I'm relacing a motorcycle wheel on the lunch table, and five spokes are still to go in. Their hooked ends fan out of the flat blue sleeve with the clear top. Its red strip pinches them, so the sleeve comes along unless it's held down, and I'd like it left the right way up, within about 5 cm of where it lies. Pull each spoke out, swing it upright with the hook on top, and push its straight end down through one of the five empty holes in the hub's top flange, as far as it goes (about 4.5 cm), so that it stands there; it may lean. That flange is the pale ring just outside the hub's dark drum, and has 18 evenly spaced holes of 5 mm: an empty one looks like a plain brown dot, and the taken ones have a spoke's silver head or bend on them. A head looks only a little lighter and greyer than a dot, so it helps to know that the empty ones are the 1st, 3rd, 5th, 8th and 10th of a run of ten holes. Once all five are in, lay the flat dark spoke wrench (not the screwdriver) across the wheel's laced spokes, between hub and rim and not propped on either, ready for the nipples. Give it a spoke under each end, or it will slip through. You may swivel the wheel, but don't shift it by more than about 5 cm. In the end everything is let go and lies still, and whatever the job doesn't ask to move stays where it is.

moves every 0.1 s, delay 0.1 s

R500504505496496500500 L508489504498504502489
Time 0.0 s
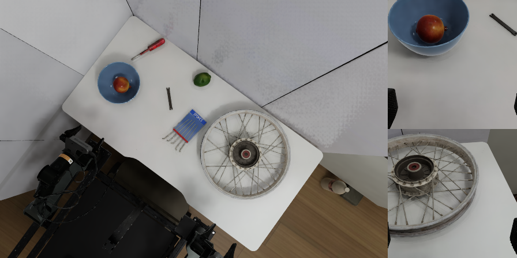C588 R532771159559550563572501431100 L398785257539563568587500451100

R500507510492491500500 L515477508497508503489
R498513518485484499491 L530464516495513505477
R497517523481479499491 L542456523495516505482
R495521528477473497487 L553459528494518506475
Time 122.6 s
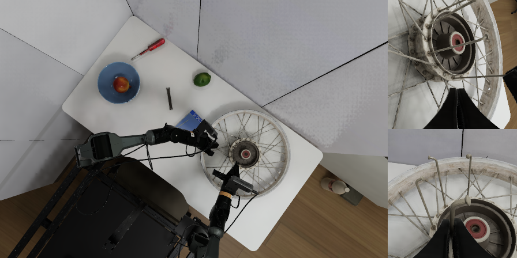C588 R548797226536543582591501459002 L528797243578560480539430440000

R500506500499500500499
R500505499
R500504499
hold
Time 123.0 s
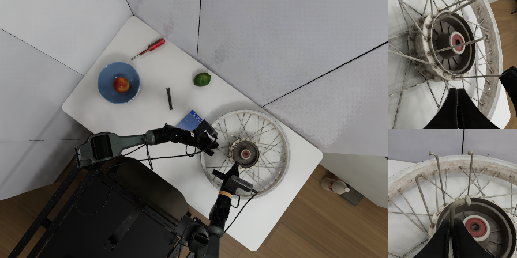C588 R548798226536544582591501459002 L528797243578560480539430440000

hold
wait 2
R500505500
R500510500501500499499
R500515500
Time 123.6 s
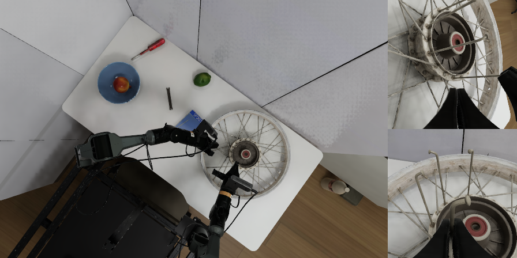C588 R548800226536544582591501459002 L528797243578560480539430440000

R499517500501500498499
R499517500501500498499
R499517500501500497499
R499514500501500497499
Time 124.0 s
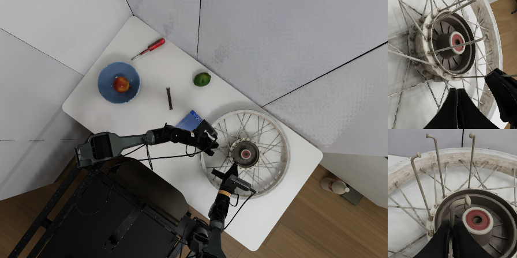C588 R548806226537542583591500459002 L528797243578560480539430440000

R499512500
R500506500
R499503500
hold
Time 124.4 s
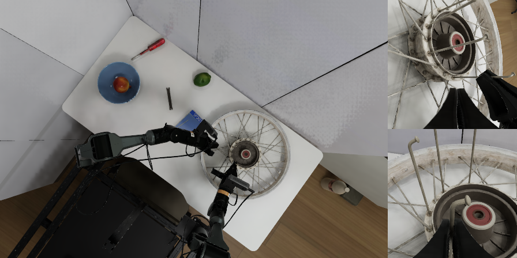C588 R548808226538541583591499459002 L528797243578560480539430440000

hold
hold
hold
hold
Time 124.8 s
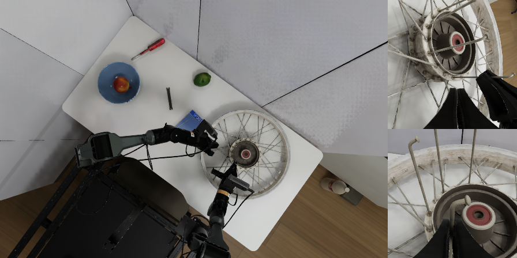C588 R548808226538541583591499459002 L528797243578560480539430440000

hold
hold
hold
R500501500500500500523 L497505504505505501500
R500501500500500500523 L495509508510509502500
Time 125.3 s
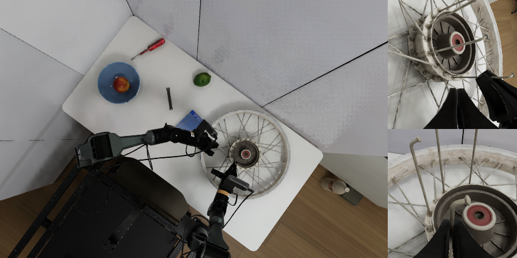C588 R548809226538541583591498459008 L528797243578560480538430440000

R500500500500500500515 L489517515518516504500
R501497500 L484525522522520507500
R495492488 L477535530527524510500
R490488476 L471541535529527513500
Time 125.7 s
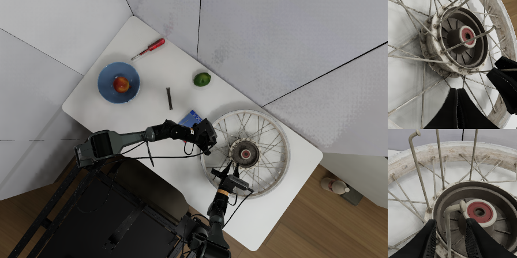C588 R547809225538541583591498459023 L524801248571567479526447419000

R478490469497496498500 L465544540529529516500
R468494469493491497500 L460544544529529518500
R460503489487482493500 L456543548527528519500
R456510508483476490500 L453543550525527520500
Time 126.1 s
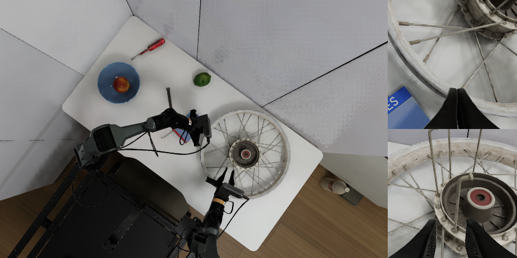C588 R539807216532545583594493467023 L513813262552584483503479402000

R453512521481470487500 L458546544520522518500
R452509528481467485500 L463550537516518516500
R453508528481466483500 L474553524509511511500
R453510526480465482500 L482555513505507508500
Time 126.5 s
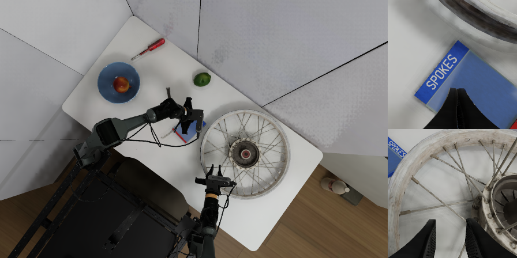C588 R523811224512560579597476504023 L501826275535593492483498401000

R455510523481465481495 L490547505502503505500
R457510521482465480495 L494538503
R459509520483465479500 L496529502
R461508520484465478500 L496525501
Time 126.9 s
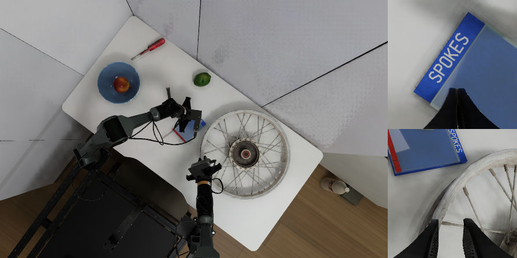C588 R509815231496575566581463546019 L500836277532594493480499402000

R463507520485466478500 L496525500
R465506519485466477500 L495525500
R467506519485467476500 L495520499
R469507520486467475500 L495517499
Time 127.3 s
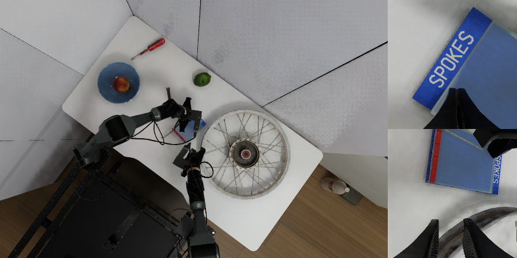C588 R497817238493586550546458578019 L500839277533594493479501402000

R471507521486467475500 L493517498498499502500
R473507521487467474500 L493518498498499502500
R473508522487468473500 L493517498498498502500
R474509522487469472500 L492517498498498503500
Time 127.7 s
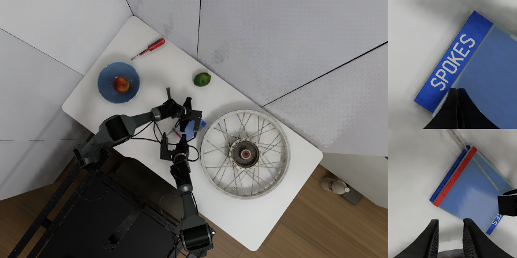C588 R487821245501594535503465594019 L501839277534594493479501402000

R475510523487470471500 L492517498498499503500
R476511523487471470500 L492517498499499503500
R479512520489474471500 L492516498499499503500
R481512517490477473500 L492516498499499503500
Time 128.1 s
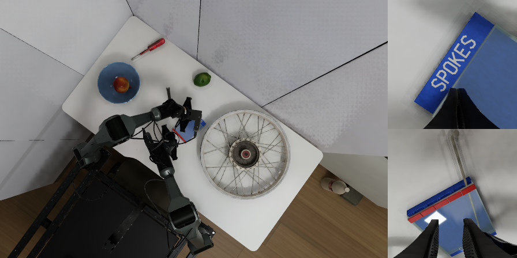C588 R477826254520595525463484591019 L501839277535594493480501402000

R487509512492483477500 L492515498499500503500
R491507509493487481500 L492516498499500503500
R498501505496493488500 L492516498499500503500
R502497503498497494500 L492516498499500503500
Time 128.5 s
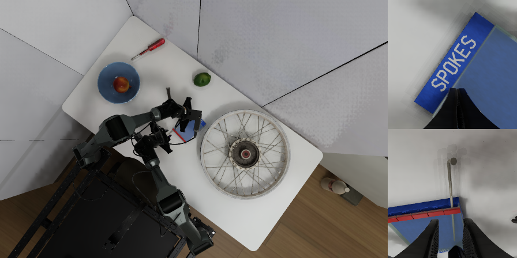C588 R472831257534591522445501584019 L501839277535594493480501402000

R504495502500500497500 L492516498499500503500
R503494502 L492516498499500504500
R504494501 L492516497499499504500
R504495501 L492516497499499503500
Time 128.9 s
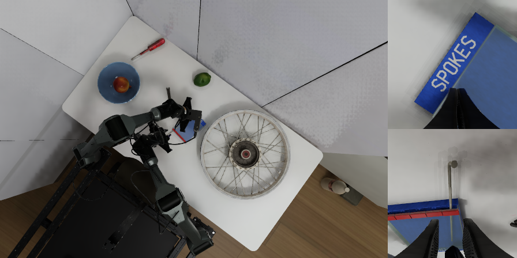C588 R472830257535591521445502583019 L501839277535593493480501402000

R503495501 L492516498499500503500
R501496501 L492516498499500504500
R500497501 L492516498499500504500
L492515498499500504500
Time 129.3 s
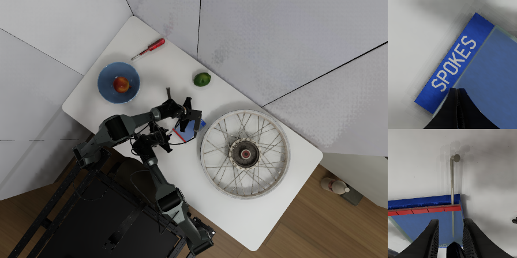C588 R473830257537590521445503583019 L501839277535593494480501402000

L492516498499500504500
L492516498499500504500
L492515498499500504500
R502507503500497500500 L492516498499500504500
R504514505500495500500 L492516498499500504500
R506521506500495500500 L492515498499500504500
R508528506500497500500 L492516498499500504500
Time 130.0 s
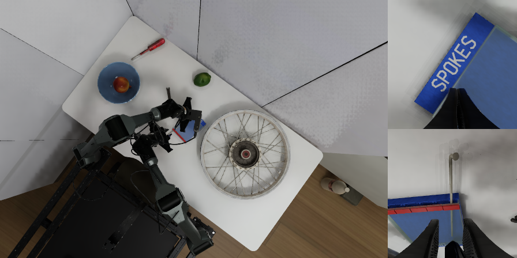C588 R473831258536590523443502582019 L501839277535593494480501402000

R508529504 L492516498499500504500
R508528503 L492515498499500504500
R505524501 L492516498499500504500
R504522500 L492516498499500504500
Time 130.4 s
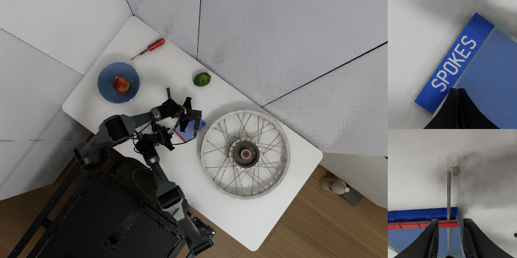C588 R475838260536590523442503581019 L501839277535593494480501402000

R503518499 L492515498498500504500
R503516499 L492515498499500504500
R503512499 L492516498499500504500
R503510499 L492516498499500504500
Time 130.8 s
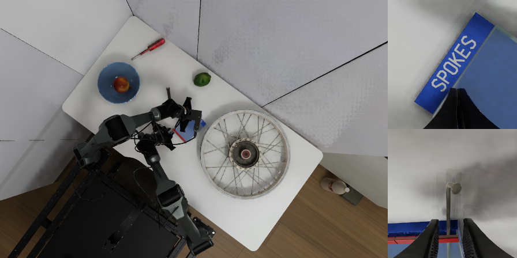C588 R475841260536590524442502581019 L501839277535593494480501402000

R503508499 L492516498499500504500
R503508499 L492516498499500504500
R503506499 L492515498499500504500
R502504499 L492516498499500504500
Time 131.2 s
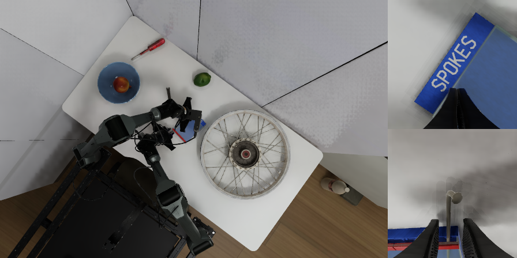C588 R475843259536590523441503581019 L501839277535593494480501402000

R501502500 L492516498499500504500
R501501500 L492516498499500504500
L492516498499500504500
L492515498499500504500
L492516498499500504500
L492516498499500504500
L492515498499500504500
R501500500499500500481 L492515498499500504500
R500500500499500500481 L492516498499500504500
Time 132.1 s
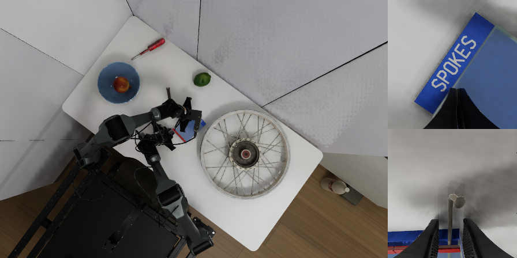C588 R475843260536590524441502581006 L501839277535593494480501402000

R500500499499500500494 L492515498498500503500
L492516498498500504500
L492516497499500504500
L493515496499500504500
R493500495500500501499 L492515497499500504500
R487500490501500501499 L492515498498500503500
R483500487502500502499 L492515497498500503500
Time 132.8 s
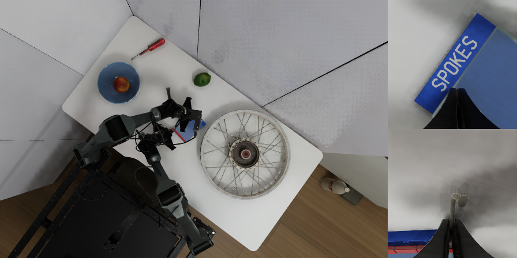C588 R475843260536590524441502581002 L501839277535593494480501402000

R478500483 L492515497499500504500
R474499480502499502499 L493515496499500504500
R470499478502499502499 L492515497499500504500
R470499479502499503499 L492515497498500504500
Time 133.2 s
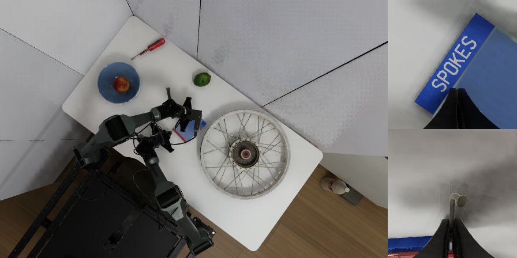C588 R472843256536590526442500581002 L501839277536593494481501402000

R470499480502499503499 L492514497498501504500
R470498481503499503499 L492514497498501504500
R470498480503499504499 L492514496499501504500
R469498480503499504499 L492514496498501504500
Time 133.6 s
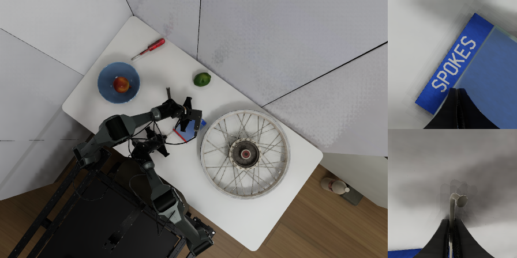C588 R466843251535590527442498581002 L501839277536593494481501402000

R469498480503499504498 L491514496498501504500
R470498481503499504498 L491514496498501504500
R470498481503499504498 L491514495498501504500
R470498481503499504498 L491514495498501504500
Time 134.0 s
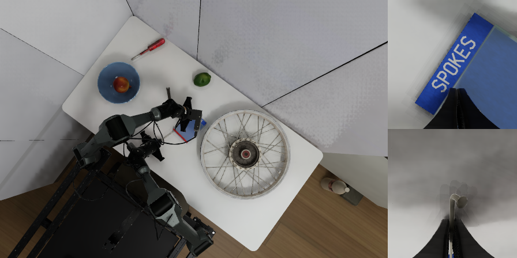C588 R460843247533590529442495581002 L502839278536593494481501402000

R469498480503499504498 L491514495498501504500
R474497484502499503499 L491514495498501504500
R480498489502499503498 L491514495498501504500
R490498495 L491514495498501504500
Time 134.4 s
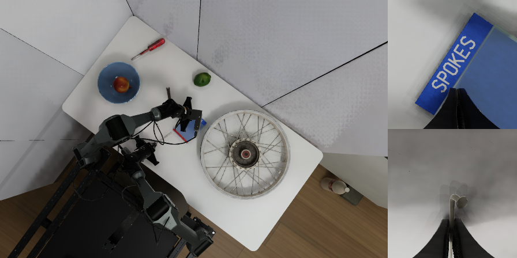C588 R453843243531590531441492581002 L502839278536593494481501402000

R494498498 L491514495498501504500
R495498498 L491514495498501504500
R495497498 L491514495498501504500
R495498498 L491514495498501504500
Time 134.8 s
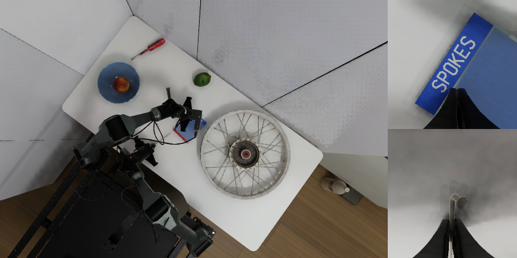C588 R453843243531590531442492581002 L502839278536593494481501402000

R496498499 L491514495498501504500
R497498500 L491514495498501504500
R498498501 L491514495498501504500
R499498501 L491514495498501504500
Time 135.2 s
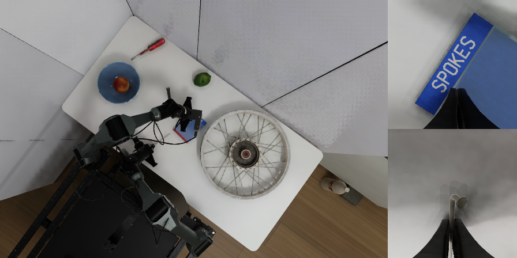C588 R452843242530590532442491581002 L502839278536593494481501402000

R499498501 L491514495498501504500
L491514495498501504500
R501498501 L491514495498501504500
L491514495498501504500
L491514495498501504500
L491514495498501504500
L491514495498501504500
L491514495498501504500
L491514495498501504500
L491514495498501504500
R497486498 L498503497498501504500
R494473496 L504491500498501504500
R494453489500504506498 L506477501498501504500
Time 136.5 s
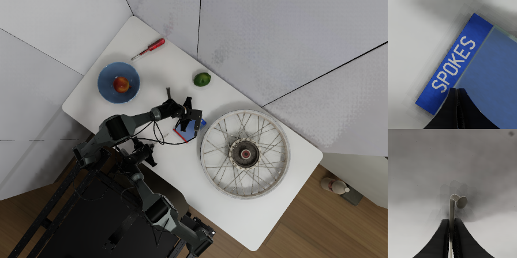C588 R451840242530590533442490581002 L502839278534594493481500402000

R495438482500508511498 L506464503
R503434475501516521498 L505451503
R512438469501521527498 L506440502
R519448468501526531498 L507437502501500494500
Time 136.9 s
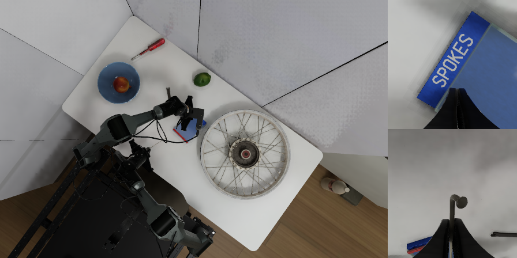C588 R451818235517593532456478587002 L501834278528596490480496402000

R522454472501528533498 L508440502501500491500
R523460477502529533498 L508445502500500488500
R524464479502529532498 L508448500499500486500
R525470484503530532498 L506449500499500486500
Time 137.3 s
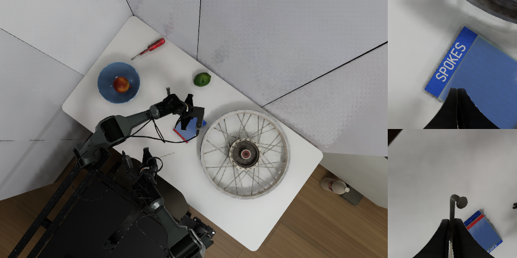C588 R459803226493594533496467594002 L502822278534593489480496402000

R526473487504531531498 L506451500499500486500
R528477493505532530498 L508451501499499485500
R530479497506532530498 L509450500499498484500
R534482502507533529498 L514451496496496484500
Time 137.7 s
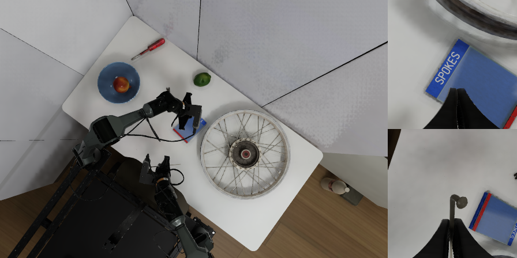C588 R469795222477587543539467586002 L502814277543589486480495402000

R537484506508534528498 L518452493493494484500
R543486510509535526498 L526459486488490486500
R547487513510535524498 L531464480484487487500
R555489515511536522498 L535467477480485489500
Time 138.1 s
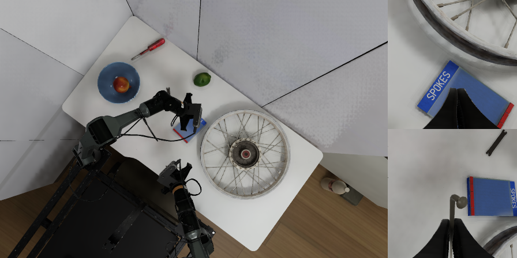C588 R483791223474575561576477561002 L507808274553582480488484402000

R560490516512537520499 L539470474478485490500
R568491515513538517499 L539472472477486492500
R574492513514539515498 L537472472477487492500
R581494509514540512498 L536471472476487493500
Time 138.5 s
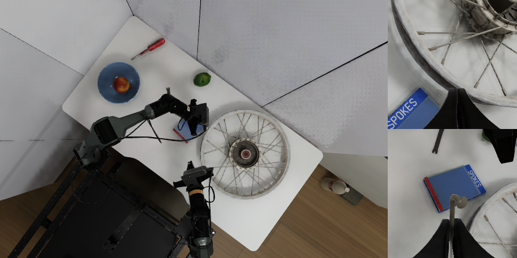C588 R504789227491563577597488522002 L518806265560574470503461408000

R586495504514540510498 L535470472476488493500
R588496497514539507498 L534468472476488494500
R589497491513538505498 L532468472476489494500
R580499487511533502498 L528468475479491495500
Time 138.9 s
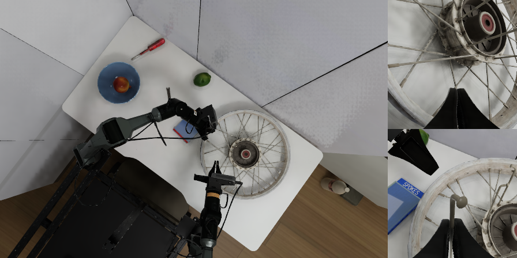C588 R532788226521551583597497476002 L527805257566565461516438423000

R572502484508529500498 L525468479482492495500
R554507486505521500498 L517470487489495495500
R540511488503515499499 L511472493494498494500
R526515491502509500498 L508473497498499494500
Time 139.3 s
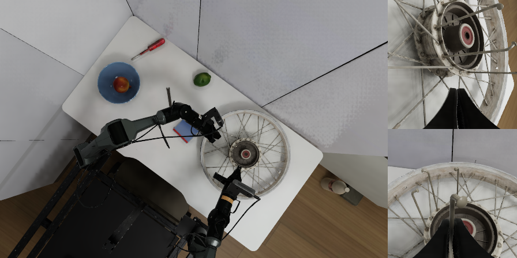C588 R552789221544545578587500451002 L531803252568559457522427435000

R519518493501504500498 L507473498500500494500
R511513497 L506473498501500494500
R505508500 L506473498501500494500
R502504502 L504477498500500495500
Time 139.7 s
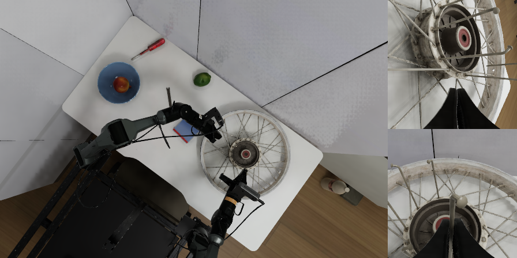C588 R556793219546545577585502448002 L532802252569558457521426436000

R502503502 L503481498500500496500
R502503502 L501487499
R502503502 L500494499
R502502502
